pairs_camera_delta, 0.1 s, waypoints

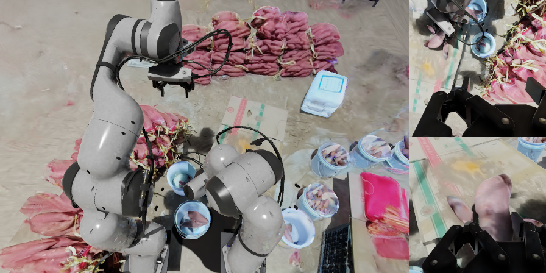R 122 197 1226, 57 -14 81, 68 63 -37, 58. L -115 -157 842, -2 60 80, -100 -5 0, 89. Camera 1547, 2 -54 -84

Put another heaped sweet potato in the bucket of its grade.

R: position x=+11 y=-14 z=-43 rotation rx=-0.4 ry=+1.1 rz=+0.1 grip=-40 | L: position x=+0 y=+0 z=+0 rotation rx=+0.5 ry=-0.1 rz=-0.2
